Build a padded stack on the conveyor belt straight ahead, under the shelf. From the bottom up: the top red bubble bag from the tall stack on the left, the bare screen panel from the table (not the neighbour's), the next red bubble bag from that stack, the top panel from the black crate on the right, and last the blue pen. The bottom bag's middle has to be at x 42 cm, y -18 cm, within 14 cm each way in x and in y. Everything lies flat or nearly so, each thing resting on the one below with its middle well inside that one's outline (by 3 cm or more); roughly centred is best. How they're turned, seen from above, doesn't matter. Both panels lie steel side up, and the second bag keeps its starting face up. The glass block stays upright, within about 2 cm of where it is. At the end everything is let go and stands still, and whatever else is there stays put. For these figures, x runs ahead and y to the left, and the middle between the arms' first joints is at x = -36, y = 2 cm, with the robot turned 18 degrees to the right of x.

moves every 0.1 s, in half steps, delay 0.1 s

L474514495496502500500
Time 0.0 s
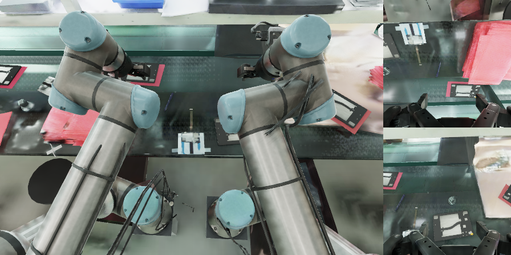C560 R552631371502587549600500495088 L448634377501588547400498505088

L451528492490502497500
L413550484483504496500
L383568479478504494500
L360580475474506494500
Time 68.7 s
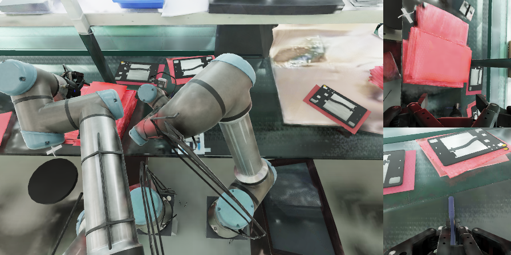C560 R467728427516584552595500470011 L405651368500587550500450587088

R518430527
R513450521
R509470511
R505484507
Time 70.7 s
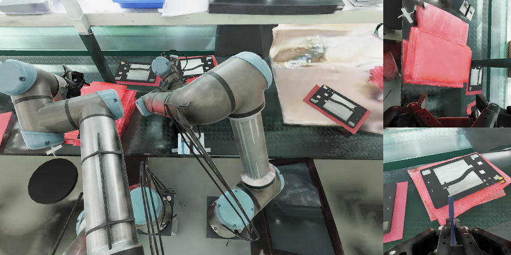C560 R483717455516584552595500470010 L405651368500587550500450587088

R592494659
R584504645
R576516631
R563526606
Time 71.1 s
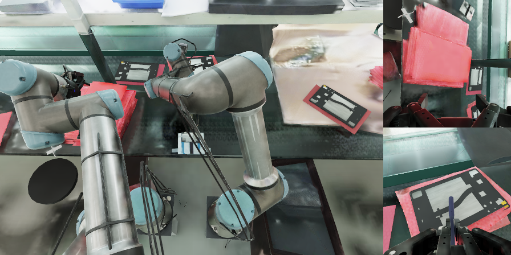C560 R493716473516584552595500470010 L405651368500587550500450587088

R551536587
R541540568
R534542555
R528540547
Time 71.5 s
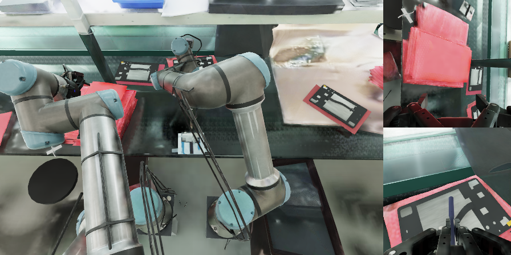C560 R499720484516584552595500470010 L405651368500587550500450587088

R525540544
R517532532
R511522521
R505514513
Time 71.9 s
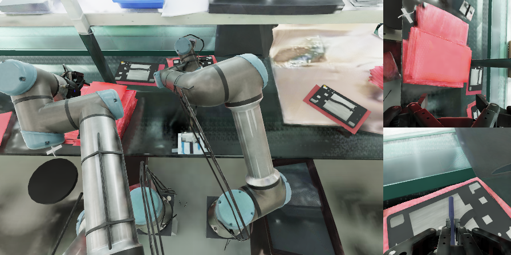C560 R502724488516584552595500470010 L405651368500587550500450587088

R502510506
R502506504
R501506502
R500504500
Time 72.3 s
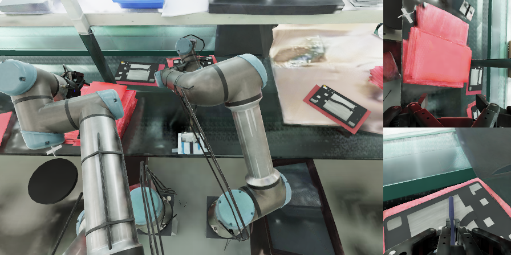C560 R502725489516584552595500470010 L405651368500587550500450587088

R500504500
R500504500
R501504497
R501504497
R501504497
R501504497
R501504497
R501504497
R501504497497502499516
R501502497497502499516
R501502497497502499524
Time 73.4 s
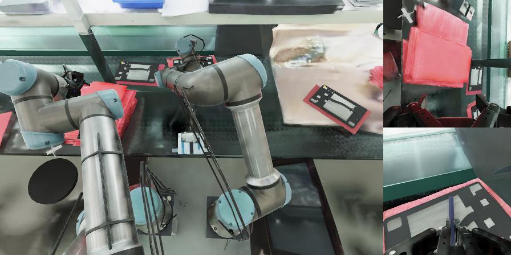C560 R502725489516584552595500470010 L405651368500587550500450587088

R501500497497500499524
R494484481500500500524
R487466464500500500511
R478448431500500500513
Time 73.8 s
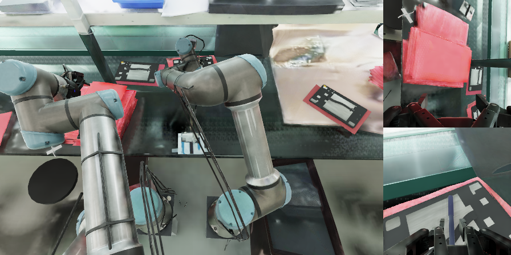C560 R502725488517584551595499470034 L405651368500587550500450587088

R467434403500500500510
R459428380500500500514
R455428365502500499512
R454428357502500499515
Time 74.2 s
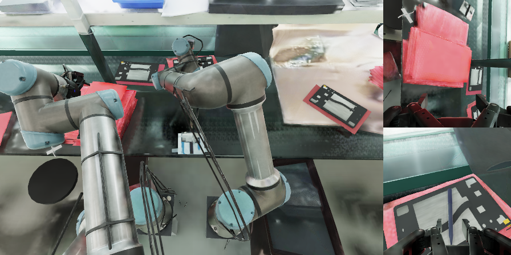C560 R498717477517584551595499469044 L405651368500587550500450587088

R452430353502500499512
R458436366500500500512
R461444380500500500510
R473460414500500500506
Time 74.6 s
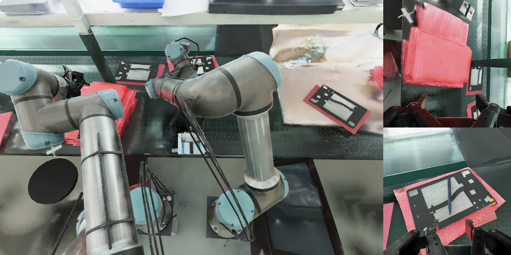C560 R493710460517584551595499469057 L405651368500587550500450587088

R483474444
R490484470
R495490483
R496494491
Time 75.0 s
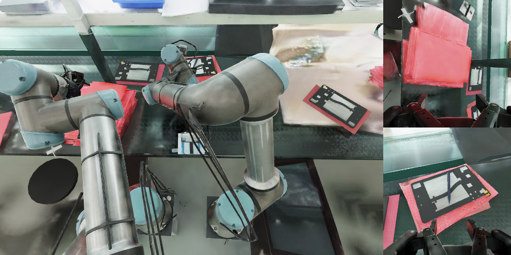C560 R491707454517584551595499469060 L405651368500587550500450587088

R498496494
hold
hold
hold
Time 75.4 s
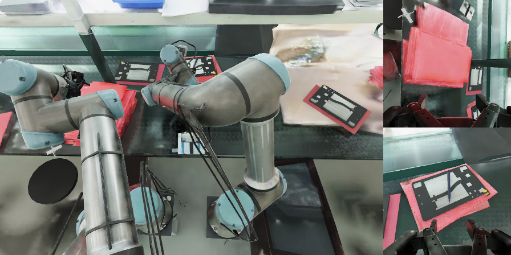C560 R491706453517584551595499469060 L405651368500587550500450587088

hold
hold
hold
hold
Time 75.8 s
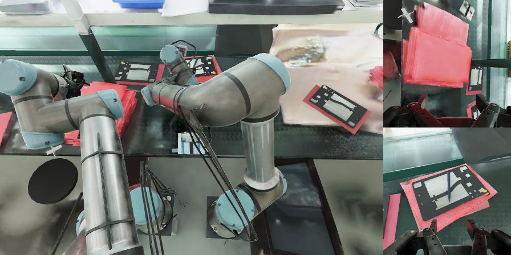C560 R491706453517584551595499469060 L405651368500587550500450587088

hold
hold
hold
hold
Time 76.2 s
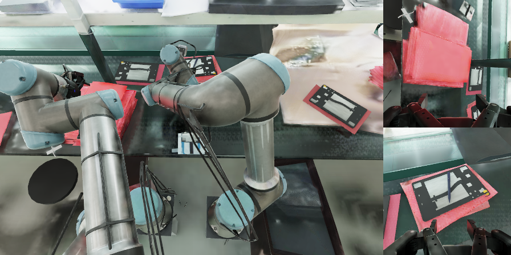C560 R491706453517584552595499469060 L405651368500587550500450587088

hold
hold
hold
hold
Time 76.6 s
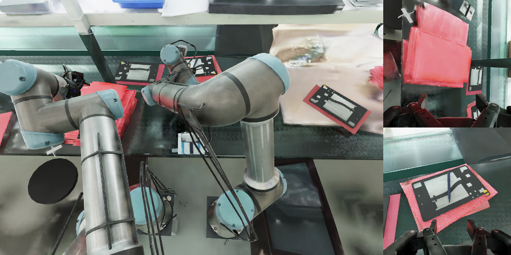C560 R491706453517584552595499469060 L405651368500587550500450587088

done
